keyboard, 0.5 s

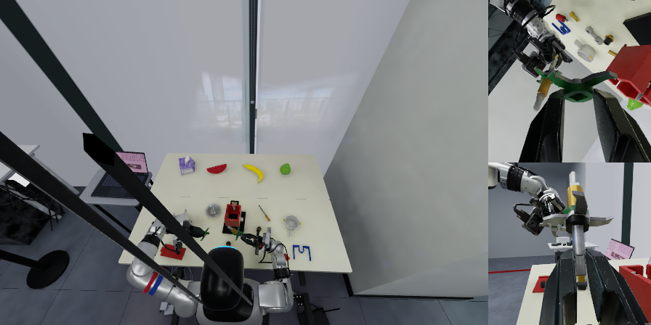R -26 831 301, -90 -40 18, 21 -3 98, 9. L -204 797 306, 88 47 -2, -30 58 76, 22. Camera 1005, -2 74 67, 100 3 0

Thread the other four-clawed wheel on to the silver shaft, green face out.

R> x9 L> d82 r55 w7 i10 q7 j5 x22
